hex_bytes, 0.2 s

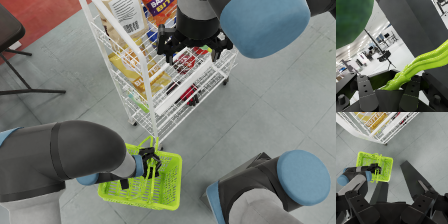R 49 458 300, 0 100 -1, 100 0 9, 85. L -34 985 179, 98 0 19, 15 60 -79, 0. Camera 1652, 0 93 36, 100 1 0

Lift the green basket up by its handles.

8008008008008008000038B88006E761E896CEBFFD
